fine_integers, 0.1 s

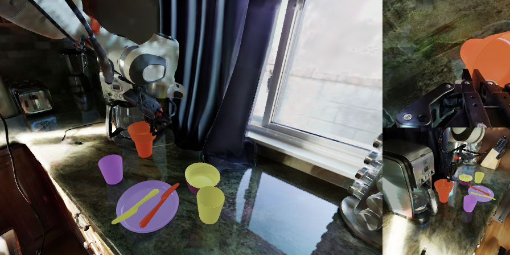R 601 123 134, -4 24 -97, -12 96 24, 10. Camera 217 -400 493, 67 58 -47, 66 -75 2
60072,12254,13446,1876,-30888,-3806,979

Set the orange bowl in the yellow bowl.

59986,12027,14196,1912,-30988,-3792,0
